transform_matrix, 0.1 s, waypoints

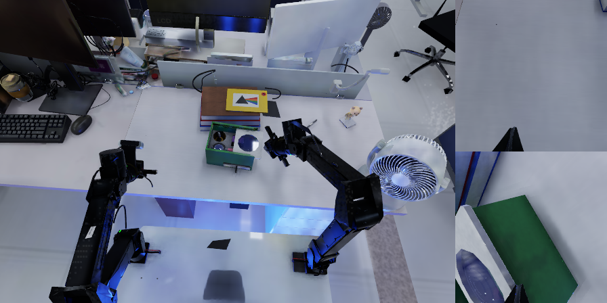R 394 -131 108, 44 43 -79, -59 -53 -61, 0. L 263 321 156, 70 0 -71, -1 -100 -1, 0. Camera -137 9 932, 52 1 -85, 5 -100 2
right matrix: 0.680 -0.586 0.441 0.394 -0.733 -0.530 0.427 -0.131 -0.017 -0.613 -0.790 0.108; gripper: 0.000
left matrix: 0.714 -0.008 0.700 0.263 -0.010 -1.000 -0.001 0.321 0.700 -0.007 -0.714 0.156; gripper: 0.000

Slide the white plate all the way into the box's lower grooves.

right matrix: 0.682 -0.577 0.450 0.396 -0.731 -0.523 0.438 -0.125 -0.017 -0.628 -0.778 0.108
left matrix: 0.712 -0.010 0.702 0.264 -0.011 -1.000 -0.003 0.322 0.702 -0.005 -0.712 0.156
